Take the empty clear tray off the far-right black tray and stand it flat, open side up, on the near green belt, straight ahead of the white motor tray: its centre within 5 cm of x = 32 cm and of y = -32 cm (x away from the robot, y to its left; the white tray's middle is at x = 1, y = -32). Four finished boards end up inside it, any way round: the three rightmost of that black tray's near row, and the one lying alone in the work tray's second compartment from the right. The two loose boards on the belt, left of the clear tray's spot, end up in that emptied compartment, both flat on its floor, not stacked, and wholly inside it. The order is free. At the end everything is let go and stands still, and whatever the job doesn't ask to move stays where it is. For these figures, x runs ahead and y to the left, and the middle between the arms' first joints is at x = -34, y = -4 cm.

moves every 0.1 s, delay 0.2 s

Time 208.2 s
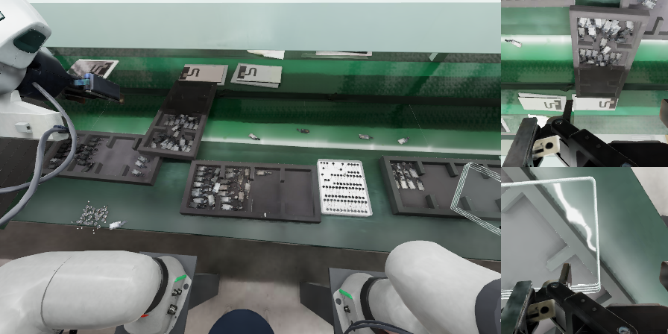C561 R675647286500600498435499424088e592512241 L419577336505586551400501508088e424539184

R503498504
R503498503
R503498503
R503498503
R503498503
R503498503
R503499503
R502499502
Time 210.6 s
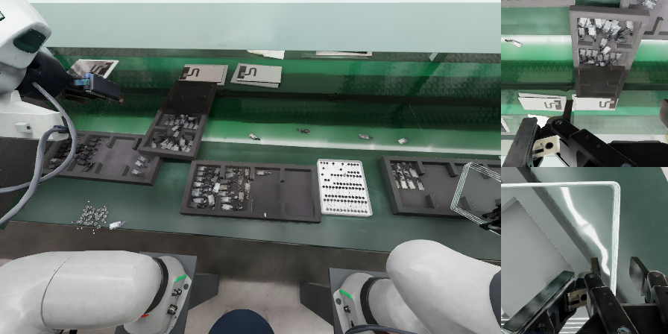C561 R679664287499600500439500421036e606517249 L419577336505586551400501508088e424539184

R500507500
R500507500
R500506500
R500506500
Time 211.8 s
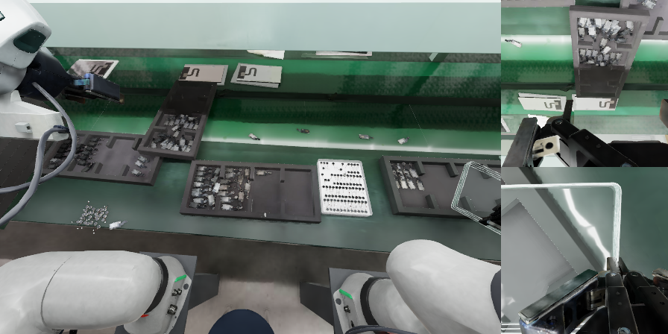C561 R680665288501600501439501421003e607517250 L419577336505586551400501508088e424539184

R495504497
R495504497
R495504497
R495504497
R495504497
R495504497
R495504497
R495504497
R495504497
R495504497
R495504497
R494481498
R492457500
R485453507500498501497
R481451515501496498497
R473462525502495497497
R465476530503494496497
R459487532503494497497
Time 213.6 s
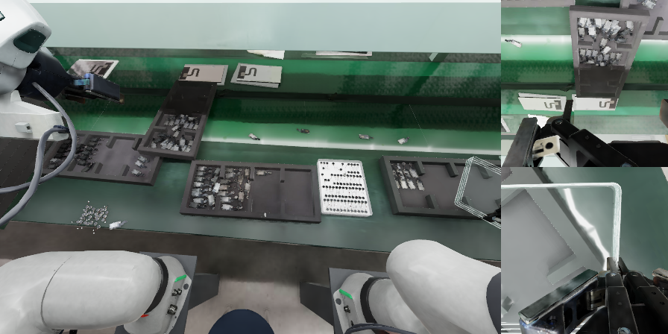C561 R677658290498600501441500419003e602515247 L419577336505586551400501508088e424539184

R467491526503496497497
R469492527504497497497
R470491529504497496497
R467490532505497496497
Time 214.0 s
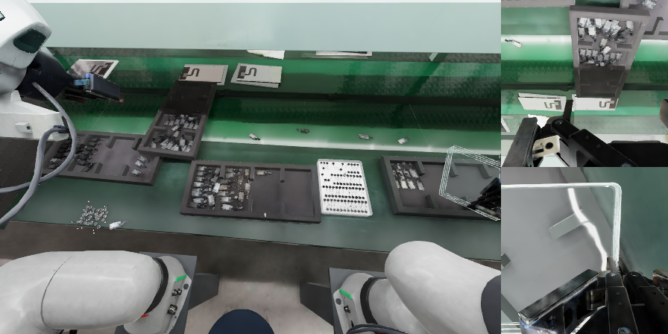C561 R667656298499600502448501415003e596513247 L419577336505586551400501508088e424539184

R472489527504498497497
R470488528505497497497
R470488529505497496497
R467489532505496496497
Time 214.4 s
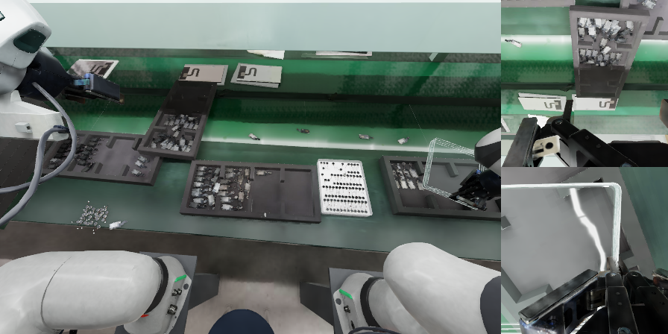C561 R658658306499600504453503412003e594513248 L419577336505586551400501508088e424539184

R472489526505498496497
R470489527505498497497
R470489529505497497497
R467489532505496497497
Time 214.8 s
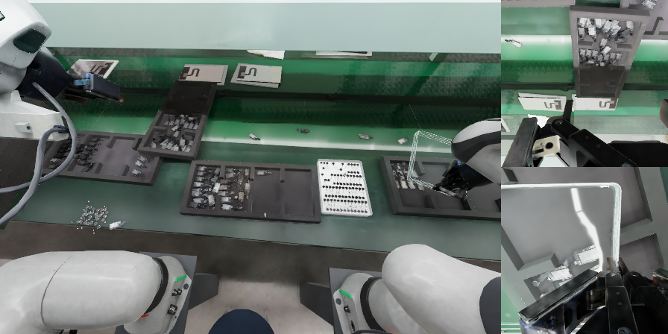C561 R649659315500600507458506409003e592513250 L419577336505586551400501508088e424539184

R473489527504498497497
R471490528505498497497
R471492529505497497497
R468493533505496497497
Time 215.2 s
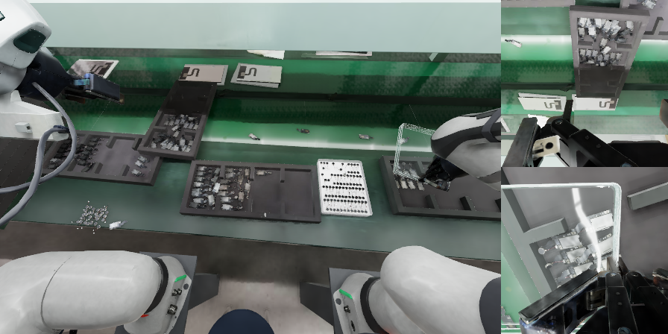C561 R640659323500600509463509407003e590513251 L419577336505586551400501508088e424539184

R473494528504498497497
R472496530505498497497
R471497532505497498497
R468499535505496498497
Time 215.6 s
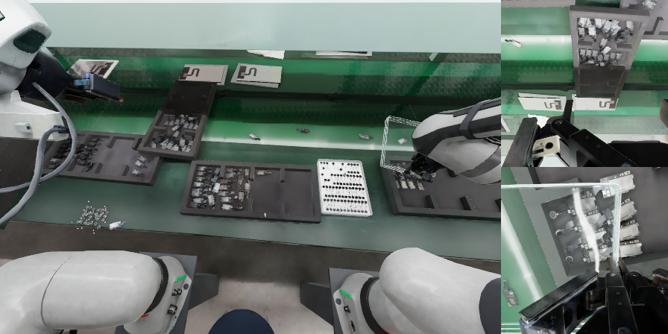C561 R631659331501599512469512406003e589513253 L419577336505586551400501508088e424539184

R474498529504497498497
R474498532504497498497
R474497536504496498497
R471497540504495497497
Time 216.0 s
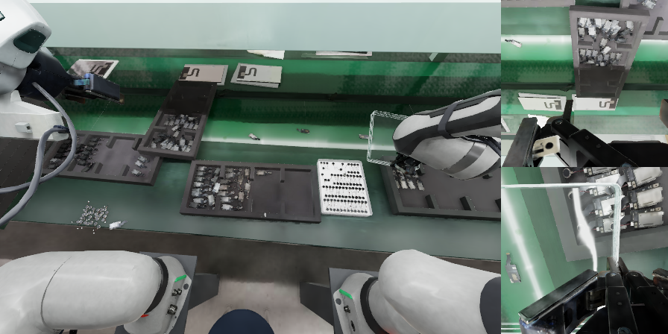C561 R623660337502599515473515405003e588514255 L419577336505586551400501508088e424539184

R477497535504496497497
R475498536504496498497
R474498537504496498497
R470498541505495498497
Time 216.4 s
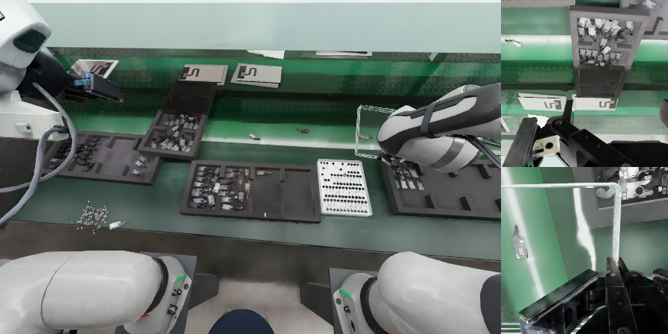C561 R613661346502598518479518404003e589515259 L419577336505586551400501508088e424539184

R475498536504496498497
R473499536504496498497
R473499537504495497497
R471500541505495497497
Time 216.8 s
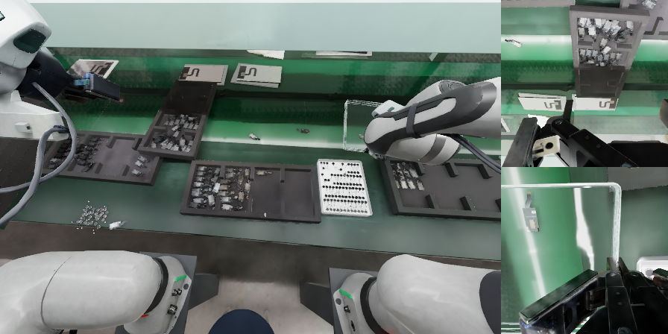C561 R604662354501598520484520403003e589517264 L419577336505586551400501508088e424539184

R478499535505496498497
R479506535504497498497
R482511534503498498497
R483515535503498498497
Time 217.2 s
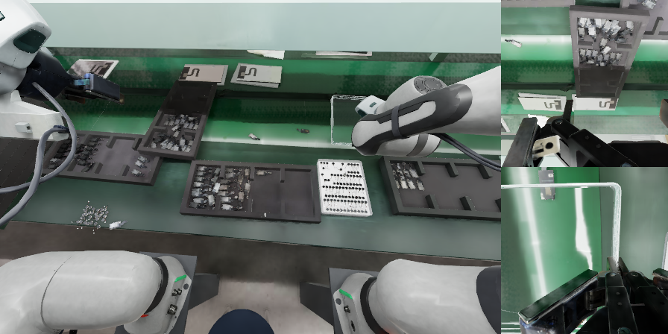C561 R595663362501597523490523403003e589519270 L419577336505586551400501508088e424539184

R485513532503499498497
R489514528502499498497
R494512523
R497509520
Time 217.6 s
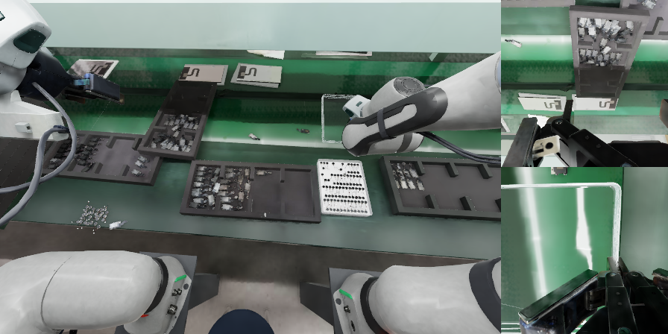C561 R589668369500597524492523403003e589523277 L419577336505586551400501508088e424539184

R498507518501501498497
R499504516
R499502516
R500500514
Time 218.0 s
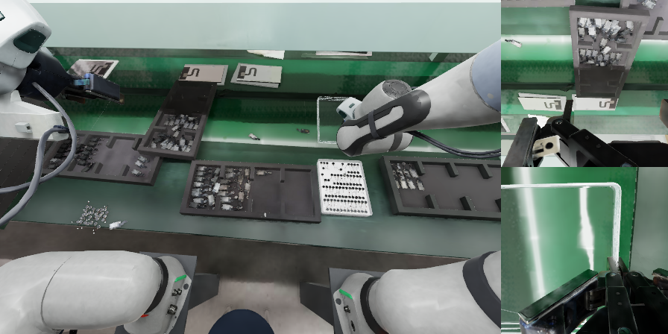C561 R587674372500597522493522403003e589527283 L419577336505586551400501508088e424539184

R501500511497500498497
R501501509492500498497
R501499509487500499497
R500496510484500500497
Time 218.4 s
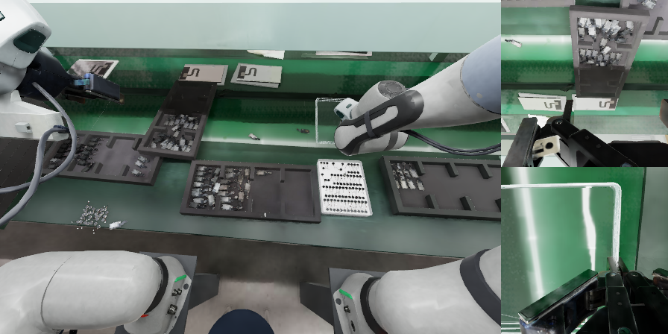C561 R586676373500598520492520402003e589529285 L419577336505586551400501508088e424539184

R500496510483500501497
R500497510483500502497
R500498510489500501516
R500498510495500501516
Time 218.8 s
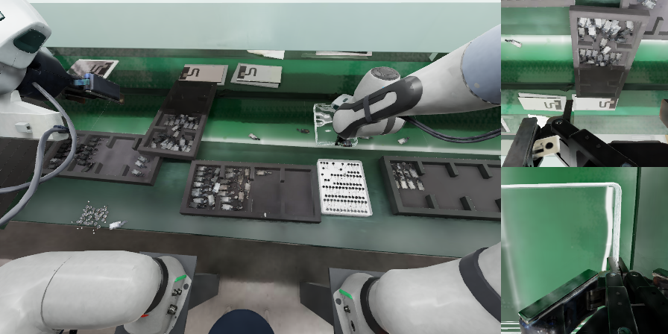C561 R587677372501600502492502400003e589531287 L419577336505586551400501508088e424539184

R500497509499500501516
R500500500500500500506
R500500500
hold
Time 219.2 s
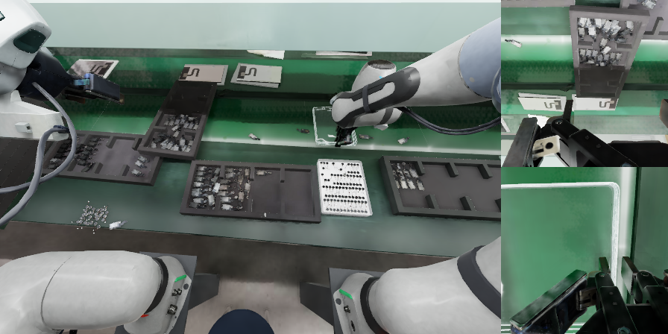C561 R586677372500600494492494400019e590533289 L419577336505586551400501508088e424539184

R500499500
hold
R500491498504500500500
R500483497509500499500
R500481497515500499516
R500479495519500498516
R502470490519500497515
R504462487519500496500
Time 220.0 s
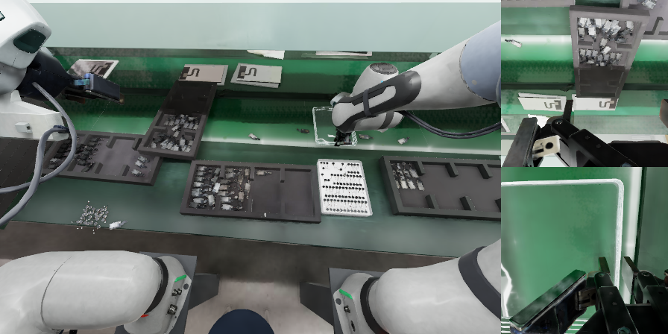C561 R586677373499600503492503400027e590531287 L419577336505586551400501508088e424539184

R512456482514504496500
R517455479509509497500
R527461474504516498500
R535469471501522500500
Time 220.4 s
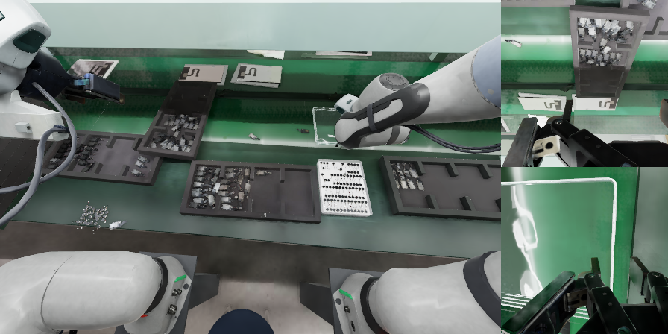C561 R585672372499598518492518402036e589527282 L419577336505586551400501508088e424539184

R539477468499526501500
R541482466498527502500
R540483466498528502500
R539483467498528503500
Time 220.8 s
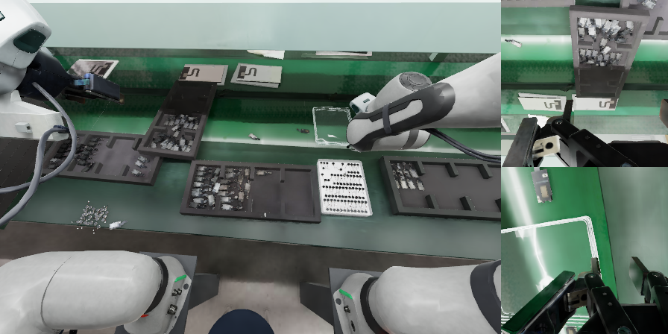C561 R594666365502598519476519405036e588521274 L419577336505586551400501508088e424539184

R538482467498529503500
R538481467498529503500
R538480467498529502500
R537480467498528503500
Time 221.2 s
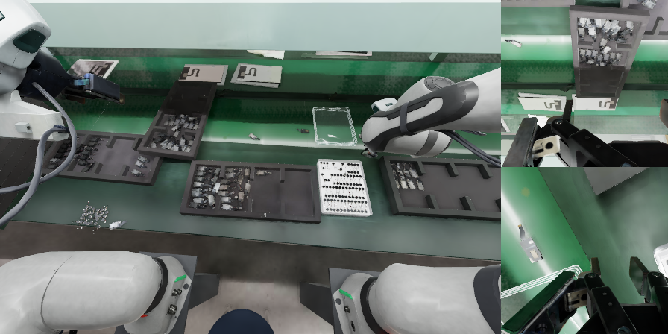C561 R608666356503599514447514416036e590519269 L419577336505586551400501508088e424539184

R537481467498528503500
R537481468498528503500
R537482468498529503500
R536482469498529503500
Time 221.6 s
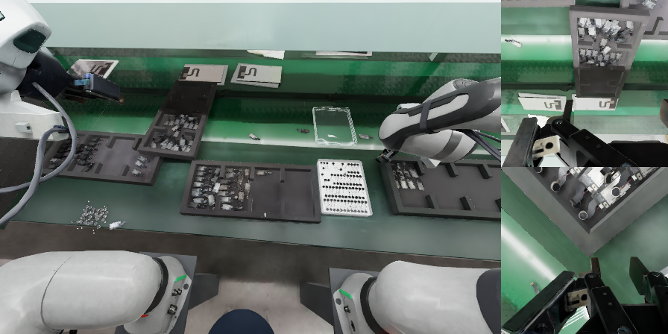C561 R620664347503600509426509433036e591518265 L419577336505586551400501508088e424539184

R535482469498529503500
R535482469498529503500
R535482470498529503500
R536481471498529503500
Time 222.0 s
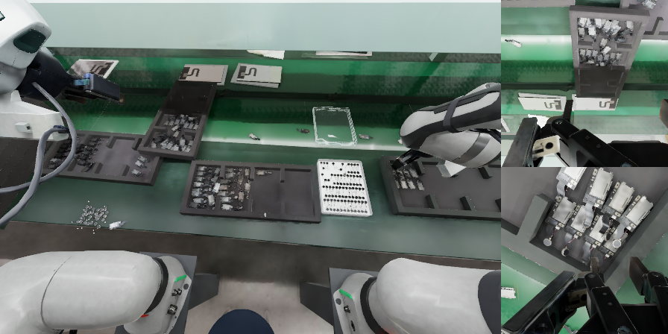C561 R632663338502600505410503456036e593517262 L419577336505586551400501508088e424539184

R536482473498529503500
R536483475498529503500
R531491480499525503500
R525498485499521502500
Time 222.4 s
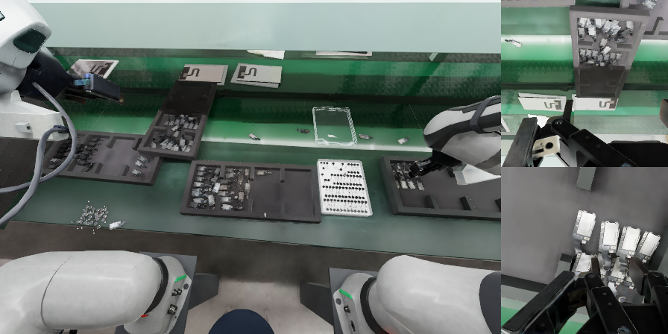C561 R641663329499600501402500479036e595516259 L419577336505586551400501508088e424539184

R517500492500515502500
R510506499500510501500
R506509503500506500500
R505511506500504500500
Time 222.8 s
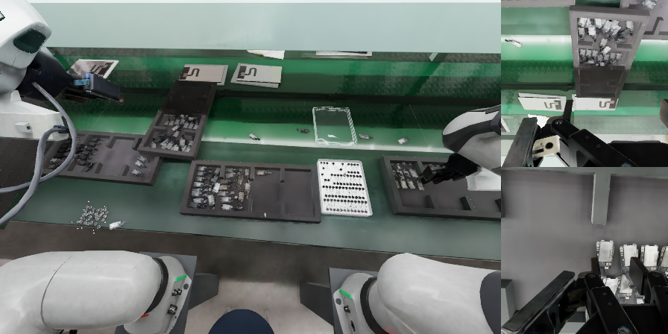C561 R650663321496600500400496501036e597516259 L419577336505586551400501508088e424539184

R506510507501503499500
R507508508501503499500
R507506508502502499500
R506505508502502499500
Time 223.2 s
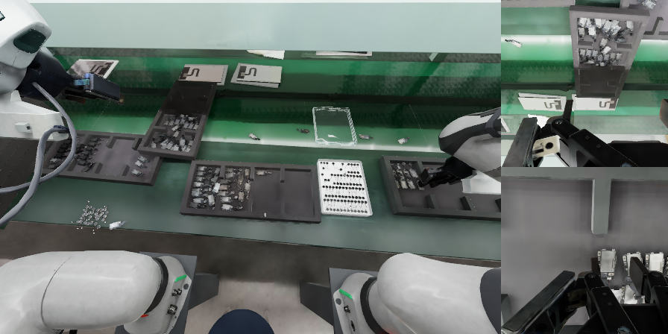C561 R650667320495600498400495503036e599518261 L419577336505586551400501508088e424539184

R506501508502502498500
R506500508
R506500508
R505498508
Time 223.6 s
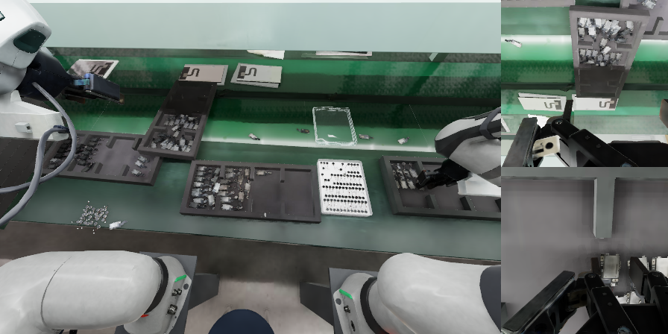C561 R650671320495600498400495504036e601519264 L419577336505586551400501508088e424539184

R505497508
R505496509
R505495509
R505495509
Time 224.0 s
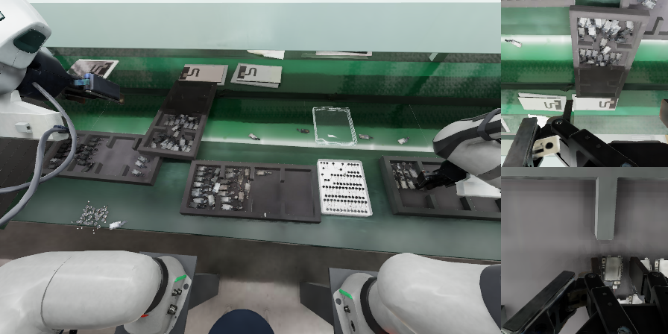C561 R650672320495600498400496504036e602520264 L419577336505586551400501508088e424539184

R504495509
R504495509
R503495507
R502496506
R502496506
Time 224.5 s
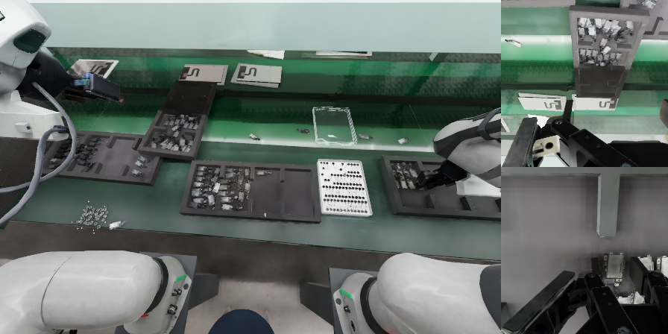C561 R651671321496600499400496504036e602520264 L419577336505586551400501508088e424539184

R502496506
R502496506
R502496506
R502496506
R501497505
R500498503
R499498502
hold
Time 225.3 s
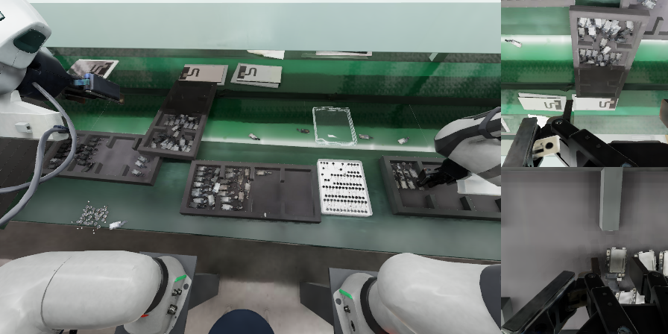C561 R652671322496600500400496505036e602520265 L419577336505586551400501508088e424539184

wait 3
R499501499500504500500
R499504497500508500500
R499505496500507500500
R500507496500505500500
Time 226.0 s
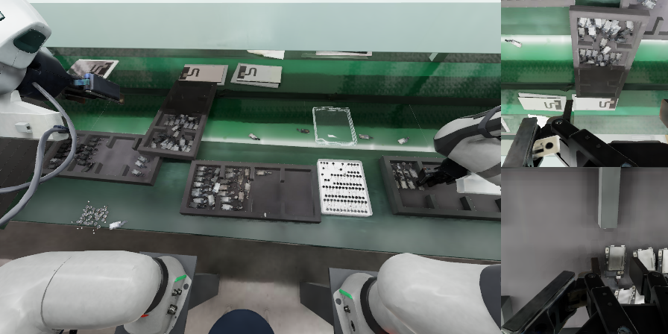C561 R651671323496600500400496507036e602520265 L419577336505586551400501508088e424539184

R500508495
R500508495
R499507495
R499507496
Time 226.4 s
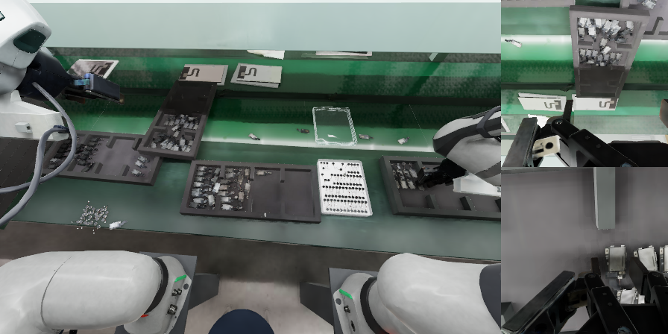C561 R651672323496600501401496511036e602520265 L419577336505586551400501508088e424539184

R499506496
R499507496
R499508496
R499509496
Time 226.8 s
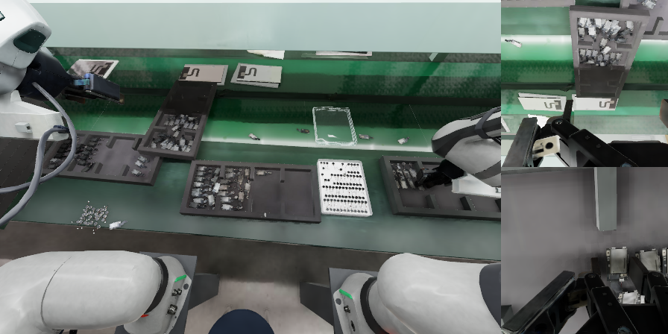C561 R651673323496600501401496512036e602521266 L419577336505586551400501508088e424539184

R499509496
R499509496
R499509496
R499509496
R499509496
R499509496
R499509496
R499509496
R501509497499500500491
R503509498499500500491
R503509498499500500491
R503509497
R503505497
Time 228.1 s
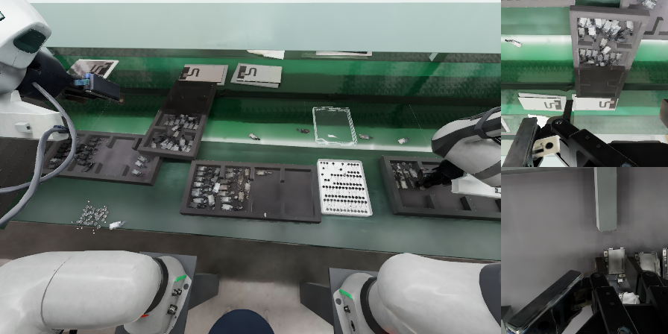C561 R651673323496600501401496512027e602521266 L419577336505586551400501508088e424539184

R503504497
R503504497499500500473
R503504497499500500473
R503504497499500500474
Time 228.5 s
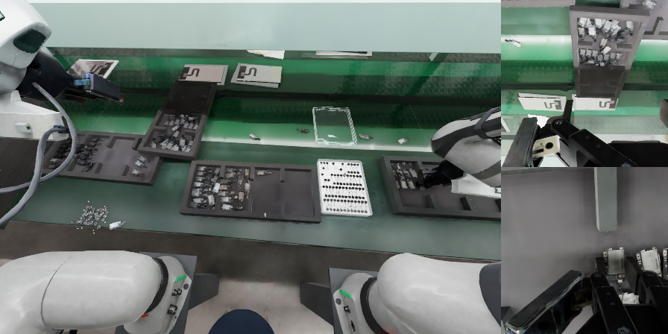C561 R651673323496600501401496512026e602521266 L419577336505586551400501508088e424539184

R503504497499500500479
R503504497499500500479
R503504497499500500479
R502504497
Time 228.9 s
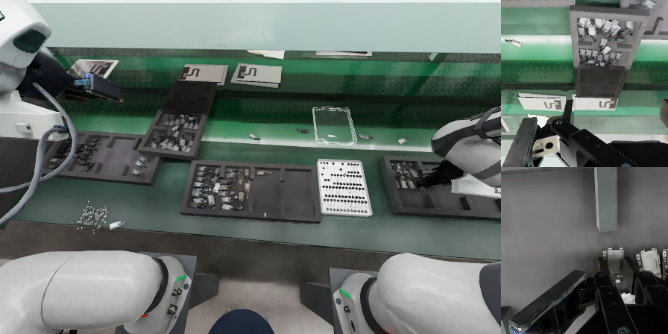C561 R652673323496600501401496512021e602521266 L419577336505586551400501508088e424539184

R502504497
R502504497
R502504497
R502504497
R502504497
R502504497
R502504497
R502504497
R502504497
R502504497
R502504497
R502487490491500501490
R501470484483500501490
R501458481482499501490
R501449485487499500490
R494454496496499499490
R488463502501499498490
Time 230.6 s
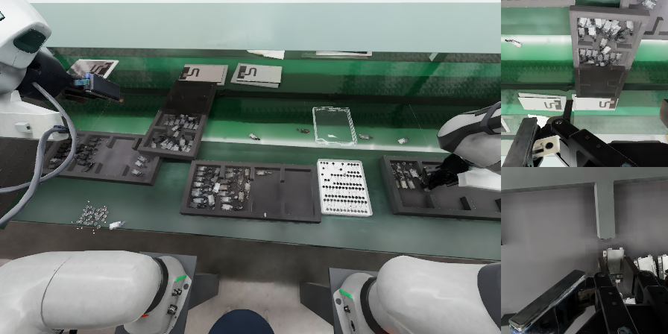C561 R652669320494599488401495513021e601520266 L419577336505586551400501508088e424539184

R478476512504498497490
R469486520505498497490
R463492527507498497490
R468494522506499498490
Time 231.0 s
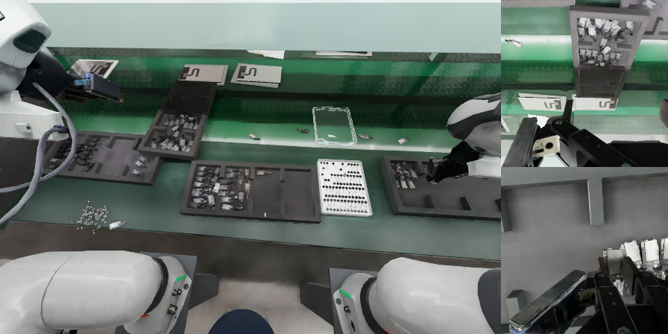C561 R650660323495599488401496513021e597518262 L419577336505586551400501508088e424539184

R468494523507499499490
R469493524508500499490
R467494529510500499490
R471494523508500499490
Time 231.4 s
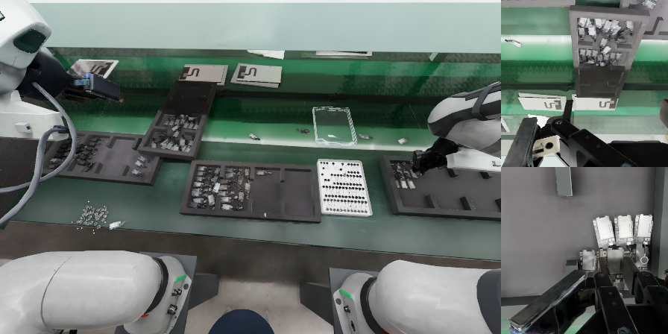C561 R642660331497600493401498511021e595517263 L419577336505586551400501508088e424539184

R470495524507500499490
R469495526508500499490
R467496531509500499490
R472498524507499499490
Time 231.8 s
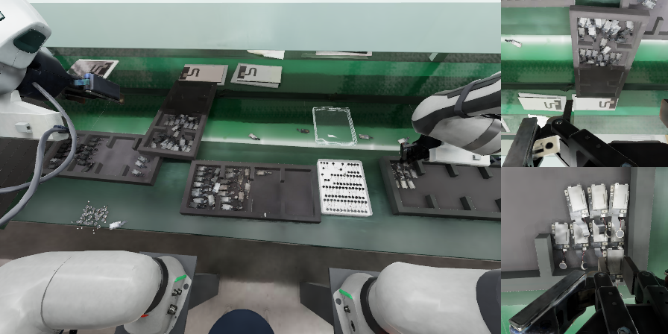C561 R634660341498600502401498510021e593517264 L419577336505586551400501508088e424539184

R471500525507499499490
R471501527507500499490
R468501532508500499490
R473500525507500499490
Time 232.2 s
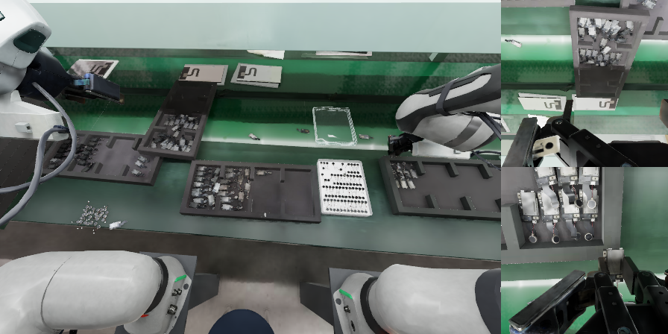C561 R626660351499600509400499509021e591518266 L419577336505586551400501508088e424539184

R473500528507500499490
R473499531508500499490
R470499536508500499490
R474499530507500500490
